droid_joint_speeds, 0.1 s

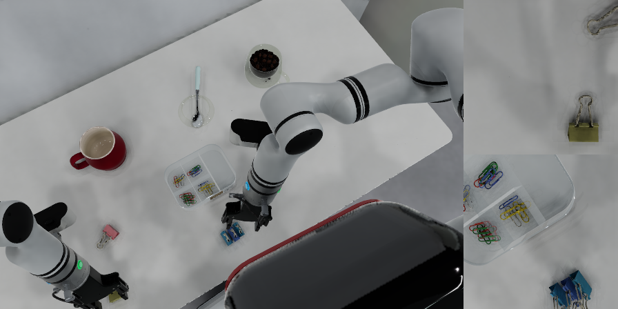R joints 48 99 -141 -99 65 72 112, 189 -26 86, -14 28 -95, -59 -79 -15, 52. L joints -54 -81 159 64 -98 -72 -26, 216 275 57, -40 5 -92, -14 -99 0, 46. Camera 124 46 806, 27 -18 -95, -55 -83 0

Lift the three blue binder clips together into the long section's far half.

[0.48, 0.21, -0.03, 0.35, 0.23, 0.20, -0.45, 0.14, 0.00, 0.00, 0.00, 0.00, 0.00, 0.00, 0.00, 0.25]
